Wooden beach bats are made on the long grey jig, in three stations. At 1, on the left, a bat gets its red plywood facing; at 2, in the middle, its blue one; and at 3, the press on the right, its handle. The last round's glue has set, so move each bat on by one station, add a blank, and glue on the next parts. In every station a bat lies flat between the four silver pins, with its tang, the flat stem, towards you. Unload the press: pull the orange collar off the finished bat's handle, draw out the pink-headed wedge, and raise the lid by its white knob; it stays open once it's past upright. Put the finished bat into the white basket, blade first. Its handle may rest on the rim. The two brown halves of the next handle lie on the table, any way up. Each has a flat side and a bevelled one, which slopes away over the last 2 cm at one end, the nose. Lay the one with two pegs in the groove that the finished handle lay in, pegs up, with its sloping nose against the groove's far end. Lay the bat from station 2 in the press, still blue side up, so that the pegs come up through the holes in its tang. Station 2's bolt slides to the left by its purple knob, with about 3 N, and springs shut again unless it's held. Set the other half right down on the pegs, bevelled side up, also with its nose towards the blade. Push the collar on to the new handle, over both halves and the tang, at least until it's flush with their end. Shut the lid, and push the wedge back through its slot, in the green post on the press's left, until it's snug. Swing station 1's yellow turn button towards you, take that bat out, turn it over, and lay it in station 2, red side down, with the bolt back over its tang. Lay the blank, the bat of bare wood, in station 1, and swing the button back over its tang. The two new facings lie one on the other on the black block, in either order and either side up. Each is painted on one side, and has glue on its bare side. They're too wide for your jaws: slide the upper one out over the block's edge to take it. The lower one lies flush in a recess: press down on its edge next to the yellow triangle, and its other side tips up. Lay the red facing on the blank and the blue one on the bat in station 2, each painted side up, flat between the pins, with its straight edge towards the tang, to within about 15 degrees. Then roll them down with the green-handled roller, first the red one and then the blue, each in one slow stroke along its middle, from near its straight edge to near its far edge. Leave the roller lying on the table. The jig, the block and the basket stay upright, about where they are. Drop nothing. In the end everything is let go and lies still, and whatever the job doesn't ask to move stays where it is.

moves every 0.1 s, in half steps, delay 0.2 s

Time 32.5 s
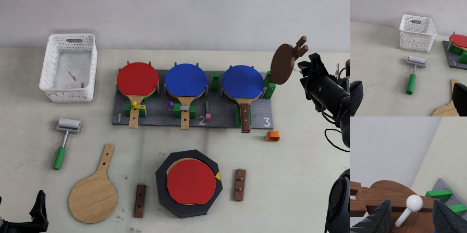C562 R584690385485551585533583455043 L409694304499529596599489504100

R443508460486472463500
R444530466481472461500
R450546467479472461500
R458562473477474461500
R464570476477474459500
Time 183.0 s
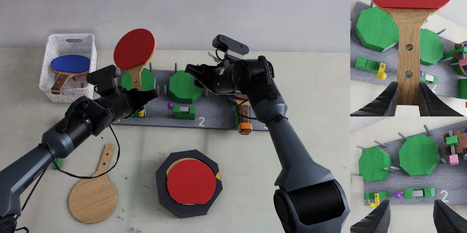C562 R516683371466583544589544485045 L475687363533574559588454508024

R461434481491500551500 L529430484485494453490
R463434480491500551500 L527428486485496453490
R463432480491502549500 L527426486487496453490
R463432482489500549500 L527424486487496453490
R463434480489500549500 L527424486487498451490
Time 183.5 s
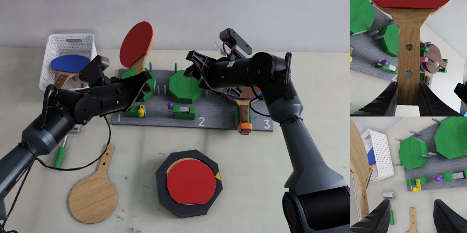C562 R508671368442571541569569479045 L480673361552566555569430519024

R465434482487500551500 L527424488487498451490
R465430482489502551500 L527424488489498451490
R465428482487502553500 L527422488489498451490
R465428482487500551500 L525422486489500451490
R467428484487500551500 L523420488489500451490
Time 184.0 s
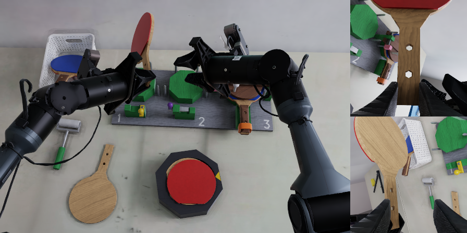C562 R501658364423551538544586473045 L485659359568550553541414529024

R467428486487500551500 L521420489489500451490
R471426486485500553500 L521418489489502451490
R473426486485500553500 L519418489489502451490
R481446491490500537500 L513440489494502466490
R490466495495500520500 L509464491497504480490
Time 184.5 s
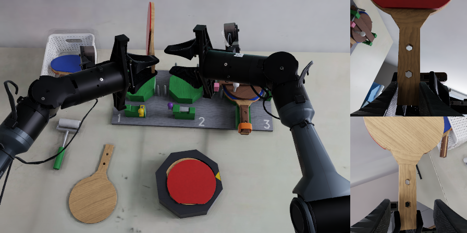C562 R494645362410527535514592464045 L488644359579530553510408537024

R496484498499500510500 L508484493499504492490
R498490500500500506500 L506492496502504496490
R500492500 L508494493
R500492500 L508494493
R500494500 L506496494
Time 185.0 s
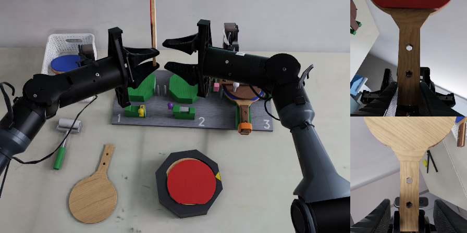C562 R493640361408518535504592461045 L489639358582523553500408539024

R498496500 L504498496
L504500496
hold
hold
hold
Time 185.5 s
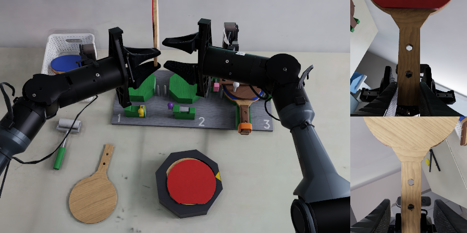C562 R492639361408516535502592462045 L489638357583521552500408539024

R492500505
R484502507
R479502509
R485502509
R485506511498498500500
R485508511
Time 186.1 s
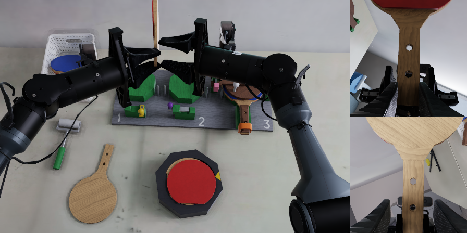C562 R490639361408516535502593463045 L489638357583521552500408539024

R483508513
R483508513
R487508511
R491508509
R497508508
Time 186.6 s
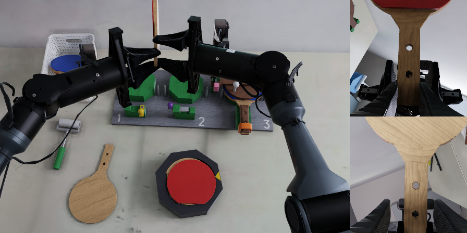C562 R487639362407515534502593463045 L489638357583521552500408539024

R499508508
R499510508
R498510506
R498508506
R500506504
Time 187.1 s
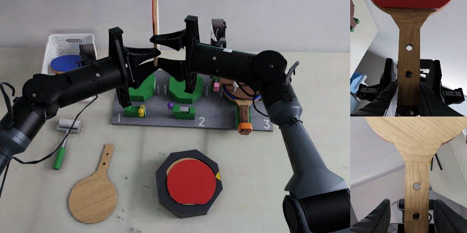C562 R486639363407515534502593463045 L489638357583521552500408539024

hold
hold
hold
R500500500500500502460
R500500500500500502460
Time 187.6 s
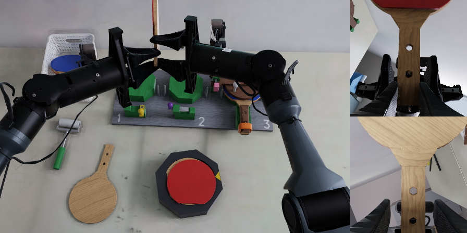C562 R486640363407516534502592462045 L489638357583521552500408539024

R500500500500500502469
R500500500500500502477
R500500500500500502477
R500500500500500500476
hold
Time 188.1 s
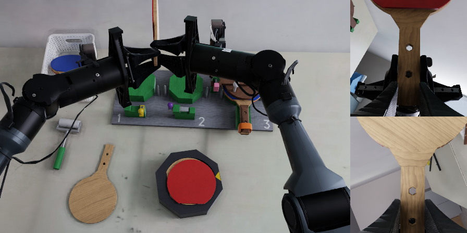C562 R486640363407516534502592462024 L489638358583521552500408539024

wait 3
L500500500498500500523
L500500500498500500523
L500500500498500500519
hold
R500496498
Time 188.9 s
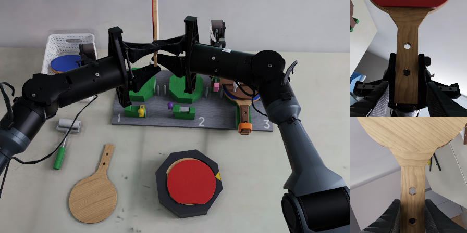C562 R486640363407516534502592461024 L489637358583521552499408539044

R500496498
R500496498
R500496498 L481504489504502504500
R500496498 L460504477506506506500
R500496498 L460522477515512515500
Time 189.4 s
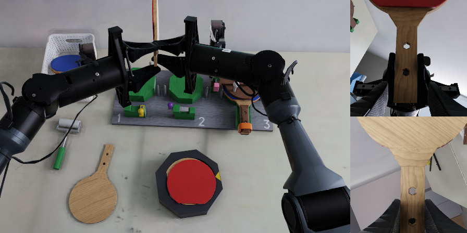C562 R486640364407516534502592461024 L489637357583521552499408539045

L471538482521516521500
L487552491528520524500
L496558496532524526500
L500558504534526524500
L503566510534526524500
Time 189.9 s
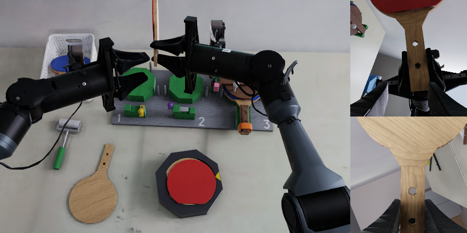C562 R486640364407516534502592461024 L483641354585524547514404525045

L505572516534524524500
L505572518534524524500
L507574522534524524500
L510576525534526522500
R510524499505498486490 L512574527536526522500
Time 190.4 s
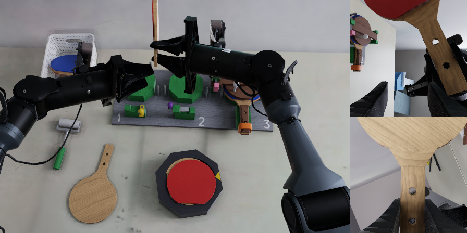C562 R486640363407516534502592461024 L484651355588528538532405496045

R520550497508496469490 L512570529538526522500
R528570494511496457490 L512570529538526522500
R534580496511494453490 L510572529538526522500
R538584495511494451490 L510576527540526521500
R538586495509494451490 L508578526540526521500
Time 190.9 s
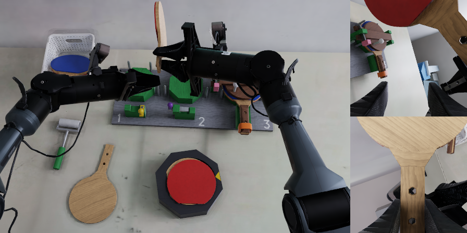C562 R488647363411529534516592465024 L487665360589534530543416467045

R540586495509492451490 L507576522540526521500
R538584495509492451490 L505576520538526522500
R538584495509492451490 L505574518538526522500
R538584497509492451490 L505574518540528521500
R540582497509492451490 L505574516539528519500
